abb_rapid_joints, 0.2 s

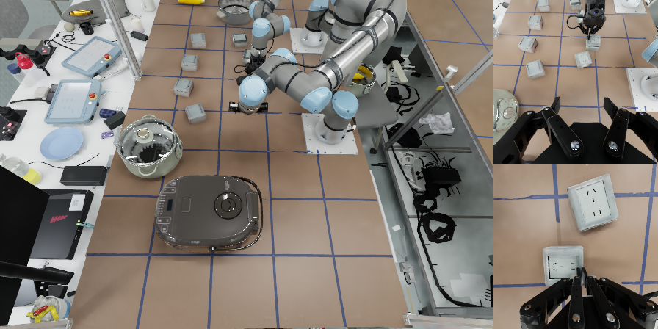R joints 126 -69 110 -132 -90 -53, 368 60 56, 0 0 -100, 100 -2 0, 9. L joints -47 -87 -105 -99 68 137, 426 452 256, 0 -50 -87, -100 -1 0, 88. Camera 469 1124 1033, -4 -48 -87, -100 0 5
T_ROB_R: MoveAbsJ [126.4,-69.3,109.6,-131.6,-90.1,-53.1], vmax, fine, tool0;
T_ROB_R: g_MoveTo 8.6;
T_ROB_L: MoveAbsJ [-47.1,-86.7,-105.0,-99.1,68.4,136.6], vmax, fine, tool0;
T_ROB_L: g_MoveTo 87.6;

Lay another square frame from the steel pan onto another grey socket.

T_ROB_R: MoveAbsJ [126.8,-69.4,109.8,-131.7,-90.1,-52.7], vmax, fine, tool0;
T_ROB_R: g_MoveTo 48.9;
